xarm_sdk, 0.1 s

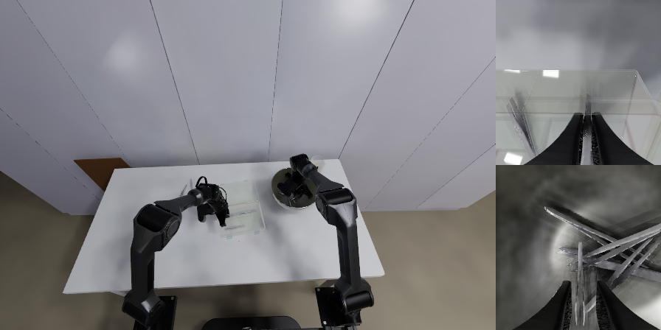R 436 -245 27, -8 -12 -99, 86 50 -13, 18. L 349 84 24, 1 -24 -97, 99 15 -2, 5. Camera -85 -7 913, 62 -1 -78, -4 -100 -1
right.set_servo_cartesian([436.4, -245.1, 27.4, -172.7, 3.7, 120.7])
right.set_gripper_position(156)
left.set_servo_cartesian([349.5, 83.8, 23.6, -178.7, 13.9, 98.7])
left.set_gripper_position(47)

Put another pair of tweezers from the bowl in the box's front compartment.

right.set_servo_cartesian([434.0, -247.1, 12.5, -171.8, 3.6, 120.9])
right.set_gripper_position(161)
left.set_servo_cartesian([348.2, 85.9, 22.4, -178.7, 13.7, 98.4])
left.set_gripper_position(0)
